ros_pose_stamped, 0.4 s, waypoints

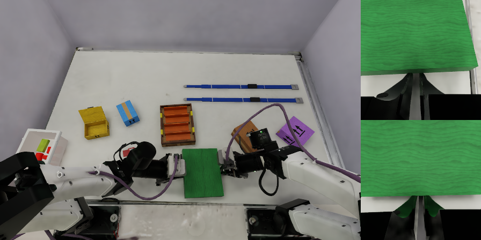R 154 -138 20, -7 78 -62, 100 8 -2, 8. L 140 9 27, 3 -87 -49, -100 -4 1, 8. Camera 9 3 706, 45 1 -89, 2 -100 -1
right_pose: {position: {x: 0.1536, y: -0.1378, z: 0.0197}, orientation: {x: -0.615, y: -0.657, z: -0.290, w: 0.327}}
right_gripper: {position: 0.0078}
left_pose: {position: {x: 0.1396, y: 0.0086, z: 0.0270}, orientation: {x: 0.622, y: -0.597, z: 0.362, w: 0.355}}
left_gripper: {position: 0.0081}

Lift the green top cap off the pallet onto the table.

right_pose: {position: {x: 0.1578, y: -0.1290, z: 0.0281}, orientation: {x: -0.593, y: -0.660, z: -0.313, w: 0.339}}
right_gripper: {position: 0.0087}
left_pose: {position: {x: 0.1395, y: 0.0093, z: 0.0206}, orientation: {x: 0.609, y: -0.600, z: 0.372, w: 0.362}}
left_gripper: {position: 0.0076}
